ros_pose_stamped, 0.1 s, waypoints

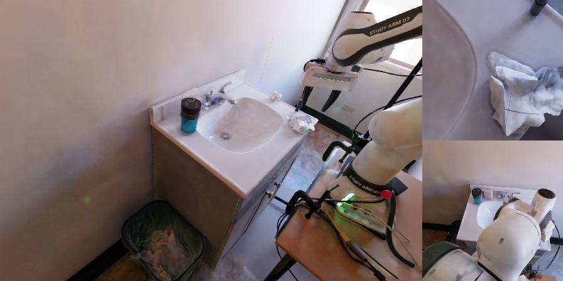R 269 -157 140, -2 2 -100, -77 -64 0, 80. Camera 126 742 575, 42 -62 -66, -74 -65 14
pose: {position: {x: 0.2687, y: -0.1568, z: 0.1397}, orientation: {x: -0.906, y: 0.423, z: 0.016, w: 0.005}}
gripper: {position: 0.0798}

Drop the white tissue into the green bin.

pose: {position: {x: 0.2721, y: -0.1602, z: 0.1140}, orientation: {x: -0.907, y: 0.421, z: 0.015, w: 0.003}}
